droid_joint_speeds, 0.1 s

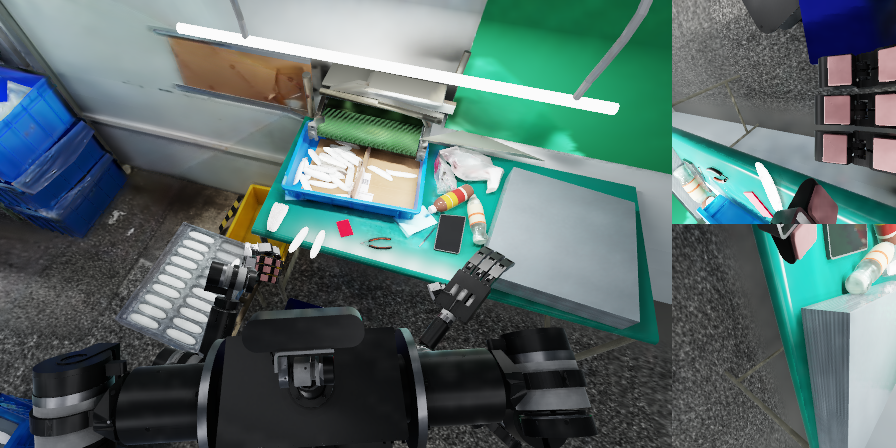R joints 95 -77 -132 -110 -91 87 63, 351 -483 108, 93 -1 -36, -1 -100 1, 117, tips -37 84 167, 70 211 227, 66 239 202, 66 258 170. L joints 59 101 105 80 25 -85 86, 520 146 13, 90 -41 -15, 15 -2 99, 31, tips -20 -100 156, -35 -129 147, -39 -148 123, -38 -167 96. Camera -85 -36 1259, 52 -3 -86, -5 -100 0

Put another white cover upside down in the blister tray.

[0.00, 0.00, 0.00, 0.00, 0.00, 0.00, 0.00, 0.00, 0.000, 0.000, 0.000, 0.000, 0.000, 0.000, 0.000, 0.000, 0.000, 0.000, 0.000, 0.000, -0.18, 0.11, 0.05, -0.35, 0.04, 0.09, -0.10, 0.75, 0.000, 0.000, 0.000, 0.000, 0.000, 0.000, 0.000, 0.000, 0.000, 0.000, 0.000, 0.000]
